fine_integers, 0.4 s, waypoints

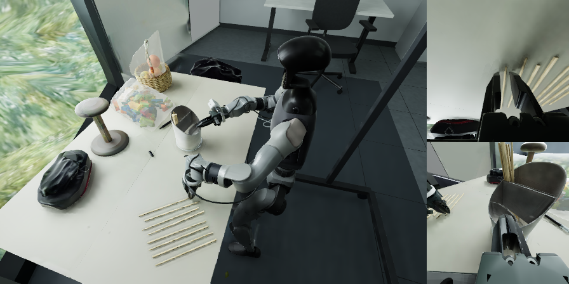R 346 1 118, 76 61 -23, 62 -78 0, 0. L 286 270 13, 10 13 -99, -64 77 3, 15. Camera 77 655 757, 21 -66 -72, -95 -30 0
34629,94,11803,-20660,-7212,-16327,0,28561,26993,1308,-10168,28166,1337,1507

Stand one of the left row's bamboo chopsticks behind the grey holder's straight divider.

34549,-96,11034,-20945,-7189,-16066,0,28463,26891,987,-10142,28187,1283,0
